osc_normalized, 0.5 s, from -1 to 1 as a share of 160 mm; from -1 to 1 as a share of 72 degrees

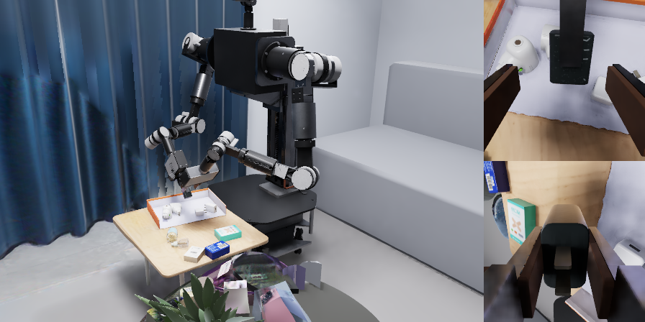R 441 68 130, -1 68 -73, 0 -73 -68, 21. L 445 115 161, 3 -69 -72, -100 -4 0, 50. Base. Camera 1197 1642 898, -52 -78 -34, -83 55 0

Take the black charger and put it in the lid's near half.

[-0.433, -0.466, -0.250, -0.432, 0.000, -0.007, 0.57, 0.049, 0.564, 0.006, 0.191, 0.088, 0.442, -0.75, 0.000, -0.001, 0.003]
